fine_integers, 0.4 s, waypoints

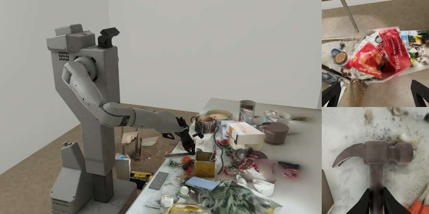R 689 -93 17, 36 17 -92, 43 -90 0, 18. L 476 285 -67, 79 7 -61, -2 -99 -15, 89. Base. Camera 1001 -1655 890, -29 89 -34, 95 31 0
68921,-9342,1716,-29210,-6635,-6074,1755,47618,28496,-6716,-27073,1280,-13252,8922,0,0,0

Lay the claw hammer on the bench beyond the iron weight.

67536,-9943,2211,-29348,-7185,-5233,0,47617,28482,-6722,-27069,1305,-13269,8911,-22,0,1
